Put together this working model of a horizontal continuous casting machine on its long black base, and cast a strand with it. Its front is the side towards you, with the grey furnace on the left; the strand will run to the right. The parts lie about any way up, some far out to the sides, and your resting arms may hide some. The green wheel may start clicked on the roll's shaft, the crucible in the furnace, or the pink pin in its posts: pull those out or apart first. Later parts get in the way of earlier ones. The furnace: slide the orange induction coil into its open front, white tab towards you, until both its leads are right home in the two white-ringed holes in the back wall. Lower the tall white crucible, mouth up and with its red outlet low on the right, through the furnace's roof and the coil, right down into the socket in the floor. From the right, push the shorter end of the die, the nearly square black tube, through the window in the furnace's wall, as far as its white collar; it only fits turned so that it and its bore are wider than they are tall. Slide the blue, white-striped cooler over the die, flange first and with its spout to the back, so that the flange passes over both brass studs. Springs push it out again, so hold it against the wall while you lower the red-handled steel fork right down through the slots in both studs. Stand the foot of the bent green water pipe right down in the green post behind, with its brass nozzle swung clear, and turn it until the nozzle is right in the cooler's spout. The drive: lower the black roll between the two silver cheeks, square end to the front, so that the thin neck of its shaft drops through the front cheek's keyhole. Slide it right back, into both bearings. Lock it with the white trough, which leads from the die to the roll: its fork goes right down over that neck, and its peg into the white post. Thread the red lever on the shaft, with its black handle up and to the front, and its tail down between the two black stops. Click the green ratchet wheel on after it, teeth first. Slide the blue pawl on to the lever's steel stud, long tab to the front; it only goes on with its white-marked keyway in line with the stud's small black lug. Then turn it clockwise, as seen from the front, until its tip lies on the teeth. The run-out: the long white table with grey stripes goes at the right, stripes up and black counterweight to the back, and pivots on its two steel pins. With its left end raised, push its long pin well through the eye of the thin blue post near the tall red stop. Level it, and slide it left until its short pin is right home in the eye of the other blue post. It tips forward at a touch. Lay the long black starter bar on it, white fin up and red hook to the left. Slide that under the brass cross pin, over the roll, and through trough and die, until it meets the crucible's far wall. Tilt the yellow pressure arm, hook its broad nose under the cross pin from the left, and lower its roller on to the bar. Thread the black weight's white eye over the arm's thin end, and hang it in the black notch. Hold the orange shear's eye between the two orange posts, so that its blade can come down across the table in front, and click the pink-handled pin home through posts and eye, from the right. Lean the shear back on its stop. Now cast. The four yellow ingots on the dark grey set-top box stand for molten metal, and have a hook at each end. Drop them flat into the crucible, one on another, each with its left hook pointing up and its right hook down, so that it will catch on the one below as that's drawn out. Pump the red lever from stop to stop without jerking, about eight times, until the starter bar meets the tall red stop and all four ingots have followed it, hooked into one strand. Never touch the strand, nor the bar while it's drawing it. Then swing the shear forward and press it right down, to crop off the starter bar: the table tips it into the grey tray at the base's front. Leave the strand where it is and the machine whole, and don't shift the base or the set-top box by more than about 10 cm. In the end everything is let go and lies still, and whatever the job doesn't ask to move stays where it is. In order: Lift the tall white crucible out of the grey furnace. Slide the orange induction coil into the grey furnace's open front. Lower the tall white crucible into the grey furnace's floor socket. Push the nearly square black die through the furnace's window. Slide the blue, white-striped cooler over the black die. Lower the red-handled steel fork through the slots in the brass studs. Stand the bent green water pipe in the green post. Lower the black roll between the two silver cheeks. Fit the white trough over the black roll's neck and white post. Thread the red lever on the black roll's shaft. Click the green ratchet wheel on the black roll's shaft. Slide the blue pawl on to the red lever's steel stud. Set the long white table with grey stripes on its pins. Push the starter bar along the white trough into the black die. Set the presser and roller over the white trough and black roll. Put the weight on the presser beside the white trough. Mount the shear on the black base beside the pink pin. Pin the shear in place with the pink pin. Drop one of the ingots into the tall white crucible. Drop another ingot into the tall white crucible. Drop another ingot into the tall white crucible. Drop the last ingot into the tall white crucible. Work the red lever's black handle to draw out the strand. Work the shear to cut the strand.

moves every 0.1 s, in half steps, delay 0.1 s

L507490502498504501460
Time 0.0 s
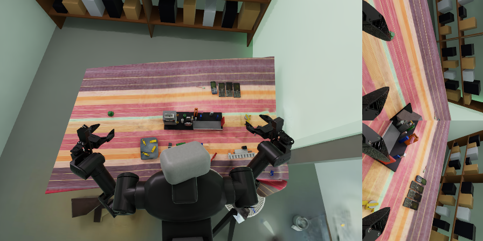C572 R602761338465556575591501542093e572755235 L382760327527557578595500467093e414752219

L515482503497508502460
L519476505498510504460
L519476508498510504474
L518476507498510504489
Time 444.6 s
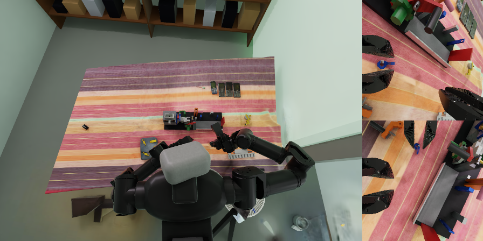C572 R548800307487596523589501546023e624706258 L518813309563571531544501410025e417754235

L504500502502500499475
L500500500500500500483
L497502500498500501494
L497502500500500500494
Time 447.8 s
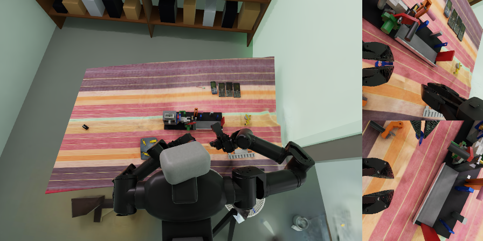C572 R548800307487596523589501546023e624706258 L519795310564569532542503409007e417754238

L490508503529522495494
L488512501528524497494
L485510504529522495494
L488508504529522495494
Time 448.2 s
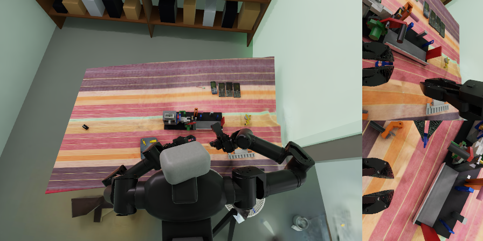C572 R548800307487596523589501546023e624706258 L518794311573558536529521407007e405749237

L488512504529522495494
L488510507529522495494
L484510509530520497494
L487508510532518496494
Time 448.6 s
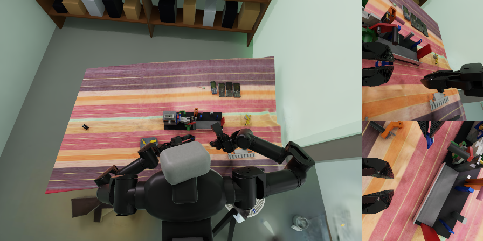C572 R548800307487596523589501546023e624706258 L517793313582546535515541410007e398744238

L489508508534512499494
L488510507537504502494
L492506503537498502494e503504480
L493508500534494502494
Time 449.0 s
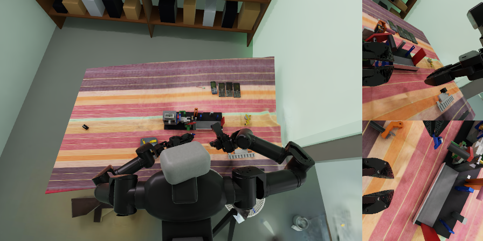C572 R548800307487596523589501546023e624706258 L516793315584535541510564424007e396743238

L495504504533490500494
L495502504534490502494
L497504500532490503494
L496506501532490503494
